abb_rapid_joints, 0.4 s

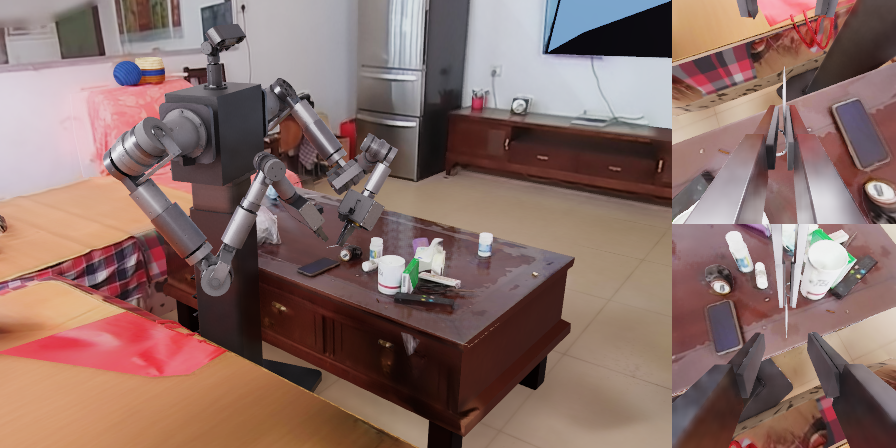R joints 126 -99 -117 -115 22 115 -3, 338 -18 187, 38 43 -82, 76 -66 1, 35. L joints -132 -93 145 -88 -67 97 60, 384 30 155, -37 -43 -82, -75 66 0, 5. Camera 991 -1675 873, -32 88 -34, 94 34 0
T_ROB_R: MoveAbsJ [126.2,-98.6,-117.4,-115.5,22.2,115.0,-2.9], vmax, fine, tool0;
T_ROB_R: g_MoveTo 34.7;
T_ROB_L: MoveAbsJ [-132.1,-92.9,144.8,-88.4,-67.2,97.4,59.6], vmax, fine, tool0;
T_ROB_L: g_MoveTo 5.3;

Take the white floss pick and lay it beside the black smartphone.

T_ROB_R: MoveAbsJ [129.3,-98.4,-116.9,-118.9,24.8,119.7,0.2], vmax, fine, tool0;
T_ROB_R: g_MoveTo 34.9;
T_ROB_L: MoveAbsJ [-131.8,-92.6,144.8,-88.4,-67.2,97.4,59.7], vmax, fine, tool0;
T_ROB_L: g_MoveTo 0.0;
